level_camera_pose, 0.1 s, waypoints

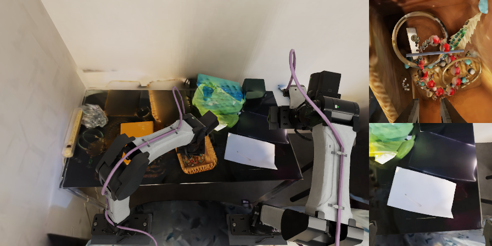R 329 586 369, 2 88 48, 100 -2 0, 90. L 31 802 351, -2 99 14, 100 2 -1, 18. Camera 893, 1 86 52, 100 -1 0
R582646342502588548600498500090 L508701338498599514600502499018

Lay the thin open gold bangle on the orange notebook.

L510702338499599514600501500017
